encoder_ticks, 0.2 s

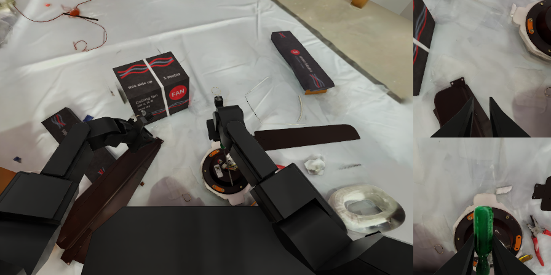R joints -19 -3 31 -75 -5 -21 80, 551 -32 188, 23 3 -97, 17 -99 1, 21. L joints 16 -25 -14 68 16 -52 -40, 549 220 169, 33 -47 -82, -82 -57 0, 20. Torso joints 329. Base. Camera 217 26 752, 50 -1 -87, 0 -100 1
1830,2011,2397,1196,1986,1812,2957,21,2236,1759,1891,2824,2233,1456,1589,20,329,0,0,2048

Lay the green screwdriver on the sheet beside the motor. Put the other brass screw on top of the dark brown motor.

1830,2011,2397,1196,1986,1812,2957,15,2235,1759,1891,2825,2233,1456,1589,20,329,-3,4,2061
